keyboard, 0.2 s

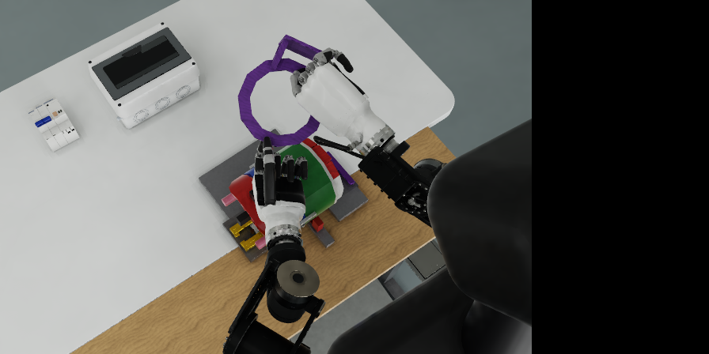R 84 807 556, -14 76 64, -97 -22 5, 22, tips -110 116 151, -124 163 166, -106 114 121, -122 112 104, -143 110 95. L -1 857 465, -34 -57 75, -13 82 56, 8, tips 48 120 186, 51 165 196, 52 125 145, 71 130 131, 93 133 126. Camera 1173, 0 91 42, 100 0 0

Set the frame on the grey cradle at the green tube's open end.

R> r1 z6 L> x8
